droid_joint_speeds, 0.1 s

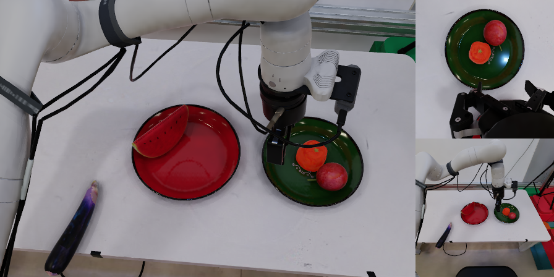R joints -139 -79 -11 -63 -58 -92 -22, 576 -87 119, 4 -17 -99, -96 -26 1, 88. Camera 178 -181 801, 41 29 -87, 58 -82 0

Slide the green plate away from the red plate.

[0.15, 0.44, -0.16, -0.55, 0.01, 0.02, 0.72, 0.00]
